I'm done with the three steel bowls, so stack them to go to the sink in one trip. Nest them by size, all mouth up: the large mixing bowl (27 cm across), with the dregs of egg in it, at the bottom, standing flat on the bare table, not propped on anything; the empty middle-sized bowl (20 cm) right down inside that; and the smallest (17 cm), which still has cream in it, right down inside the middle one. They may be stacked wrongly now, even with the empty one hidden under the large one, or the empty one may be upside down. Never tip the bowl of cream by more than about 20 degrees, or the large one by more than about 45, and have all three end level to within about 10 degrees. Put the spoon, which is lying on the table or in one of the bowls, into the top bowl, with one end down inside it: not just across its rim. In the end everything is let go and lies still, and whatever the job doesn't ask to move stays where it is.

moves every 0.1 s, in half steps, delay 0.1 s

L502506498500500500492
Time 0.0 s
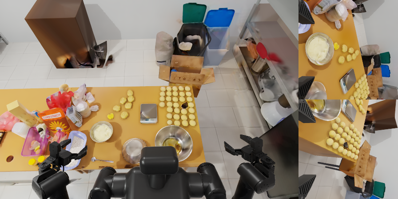C556 R612752350470558576593500537108e594766252 L387753345528558577593502464108e401758237

L505514497500502502492
L516536491494512509475
L523554484489522516478
L528564479482534523472
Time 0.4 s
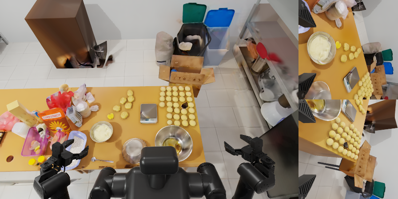C556 R612752350470558576593500537108e594766252 L389759344530562573590508456088e401755234

L526566478477542528481
L526562480476546530481
L524560480476544530488
L522556481476544530485
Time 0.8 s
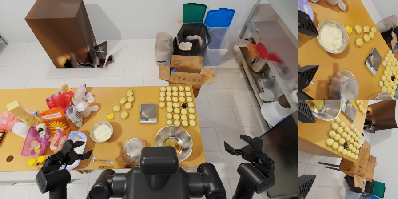C556 R612752350470558576593500537108e594766252 L394769341534577555572517432066e395746231

L522552481476546530490
L520550481478546533487
L520550481478546533491
L522552481476546530487
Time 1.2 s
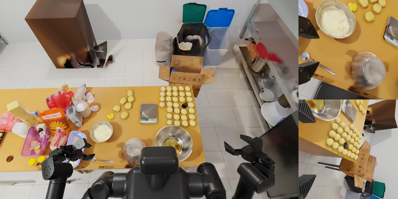C556 R612752350470558576593500537108e594766252 L397779338527591531542518411052e384735236

L524552482476546530491
L526558478478546531487
L529562477478546531491
L529568477479538525492e461456570
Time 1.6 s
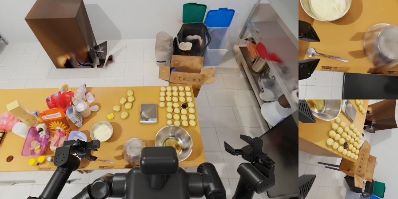C556 R612752350470558576593500537108e594766252 L402791334509599508503508400037e374724248

L529572477482530519495e469466570
L520558479490516510500
L515540486495506503500
L505520493
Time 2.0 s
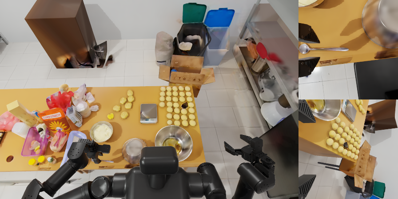C556 R612752350470558576593500537108e594766252 L405802332500600501489501401032e369720258

L503506496
hold
hold
L498516502
L497530504
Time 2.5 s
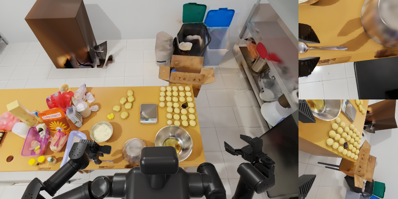C556 R612752350470558576593500537108e594766252 L406804332500600501489501401032e369719260

L495552503498502500500
L493566505
L494562497498502502494
L499550494498500502494
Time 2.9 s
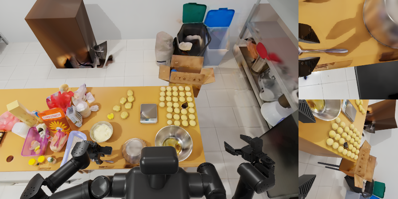C556 R612752350470558576593500537108e594766252 L405815333500600501487501401031e368719264

L499530496498500500479
L499516496498500500481
L498508498500500500477
L500504498500500500486
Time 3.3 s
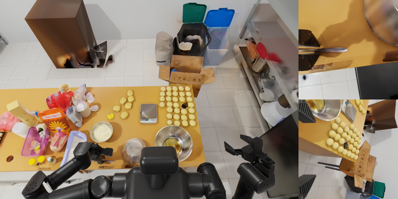C556 R612752350470558576593500537108e594766252 L405819333500600500487500401006e367719267

L498502498500500500494
hold
hold
hold
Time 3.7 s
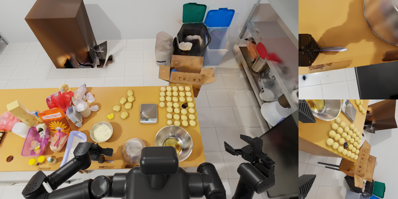C556 R612752350470558576593500537108e594766252 L405819333500600501487501401000e367719267

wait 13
L498502498498498500514
L498502498498498500508
L498502498500500502507
hold
hold
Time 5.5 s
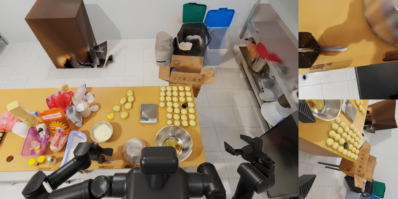C556 R612752350470558576593500537108e594766252 L405819333500600501487500401006e367719267

hold
L500502500498500500512
L500504500498500500512
L498506500500500500513
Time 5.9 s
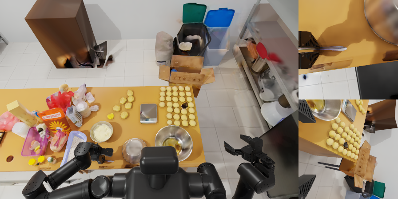C556 R612752350470558576593500537108e594766252 L405820333500600500487500401014e367719267

L500508500500500500508
L500506500
L500504500500500500496
L500502500500500500487
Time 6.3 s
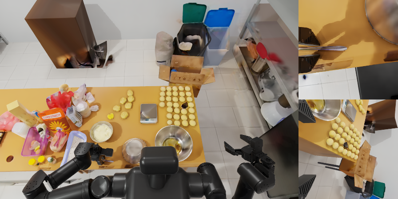C556 R612752350470558576593500537108e594766252 L405821332500600500487500401021e367719268

L500502500500500500487
L502500500500500500492
hold
hold
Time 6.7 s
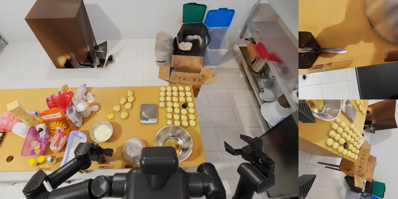C556 R612752350470558576593500537108e594766252 L405821332500600500488500401008e367719268

hold
hold
L502500500500500500492
L500500500500500500492
L500500500500500500493
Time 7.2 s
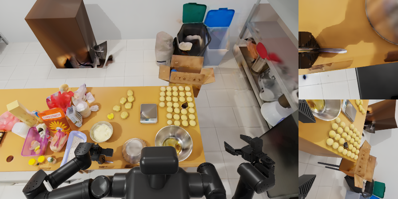C556 R612752350470558576593500537108e594766252 L405821332499600500487500401007e367719268

L500500500500500500493
L500500500500500500493
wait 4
R486504501 L500488500
R473508505 L500474500
R435518511501490496493 L500440512503494494493
R404526515503480492493e463504469 L500410520504490491493
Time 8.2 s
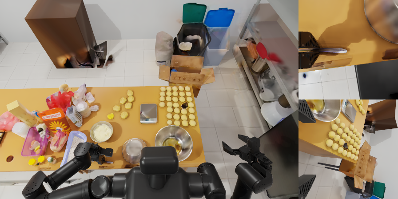C556 R608753351470558576593499538108e592766251 L405817331501600498488499401007e367719266

R379532519506464487490e459498454 L499398553505484485493
R371538516507454483493 L498398579505480481493
R372538514507448483493 L490418612507476481493
R378538513505446481500 L491440628505474481493
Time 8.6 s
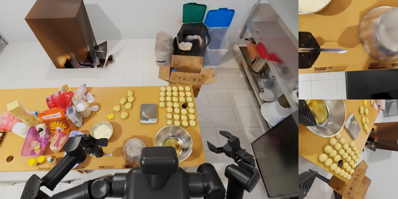C556 R584758355457558569578486561098e586766245 L407799341514599499500499400007e368719265

R390536513505446481495e551466487 L490464636505474481493
R396534512507444481500e570464506 L490478636505476481493
R403536509506444479500 L488492626502480486493
R405534511508444479500 L487502620502484490493
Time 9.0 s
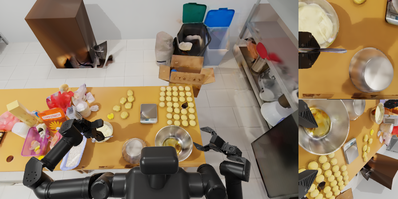C556 R562765358441562553546472584093e595761245 L407792367529596505517500401007e366714284

R405530511508442479500 L489516585501490496493
R408528512508444479500 L486526554
R410526513510444477495 L492522523
R412528513510444477495 L494514509
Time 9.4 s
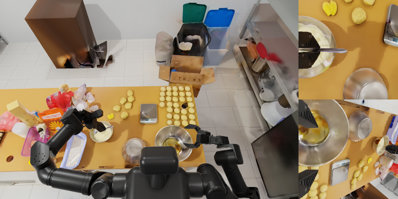C556 R543771360434569531505462593092e611755261 L406795383532595508523500403007e369708299

R412528515510444477494 L498506502
R412528517510444477500
R410528516510442477500
R407528518510444477500
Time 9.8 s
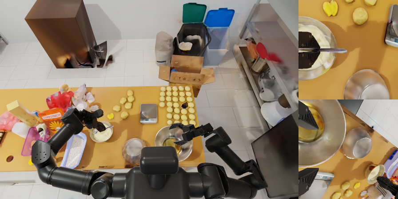C556 R522778362439579507457459581086e616749292 L406796383531595508523500403007e369708301

R398526523512444478500
R388524523511442482500
R380530523511444482495
R376536525511448482495
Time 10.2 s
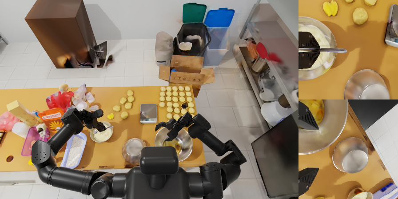C556 R502785366452587491424464553085e599753319 L406796384531595508523500403007e369708301

R372540522509456485495e383474611
R376546523506464487500e386460595
R403552517504480489500
R421556512503492494500
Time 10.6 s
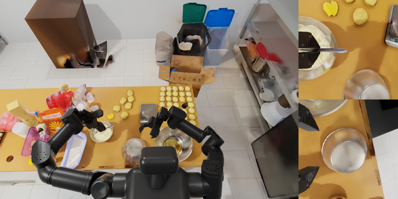C556 R478794370463592485410469531081e578751336 L406796384531595508523500403007e369708301

R453548504
R478534498e486488512
R492516499e502486511
R504506503
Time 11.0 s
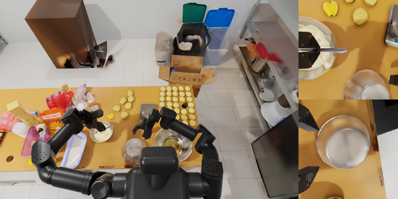C556 R471801370464592485409469529081e571750339 L406796384531595508523500403007e369708301

hold
hold
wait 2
R502516502 L500510500
R502532502 L500522500
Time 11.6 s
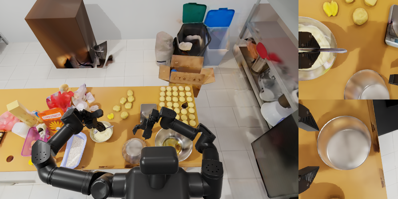C556 R471802371464592485409470529081e571749340 L406796384531595508523501403007e369708301

R502556498 L502542498
R501570494 L503556496
R495556481 L501550494
R487536469 L499540494
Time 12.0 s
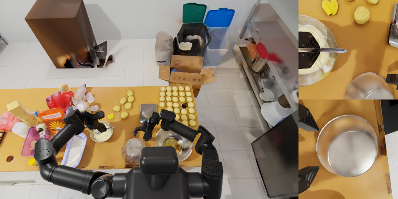C556 R472813371464592485409470530081e570752338 L406803385531595509523501403007e370709303

R474514451 L499522496498500498507
R467504435 L499510494
R461500424 L497500495498500500514
R461500422 L499498496498500500513
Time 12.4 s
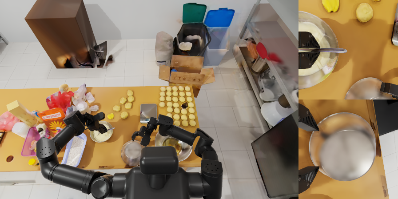C556 R467816362465592486410470530081e570755335 L406807384532594508523500403009e371710305

R464500427 L498496498500500500518
R469500434 L498496498500500500512
R475498447 L498498498500500500507
R479498456
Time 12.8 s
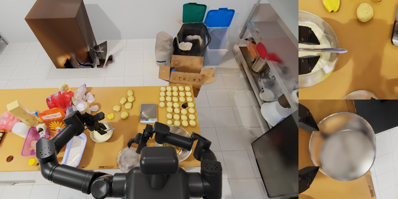C556 R460816349464592485409470530081e568759332 L406807384532594508523500403027e371710304

R485500471e496498501
R489500480e499494506
R495498491
R499498496
